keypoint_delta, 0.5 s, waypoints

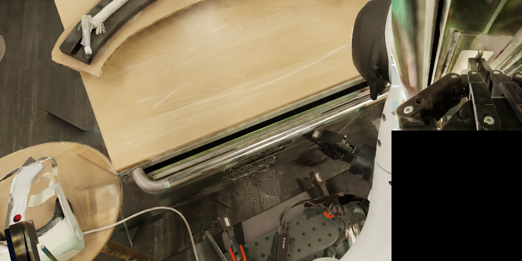R 251 903 286, -83 17 53, 20 98 0, 8. Camera 798, 0 95 31, 100 0 0

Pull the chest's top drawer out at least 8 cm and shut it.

R492512517503484504497469507
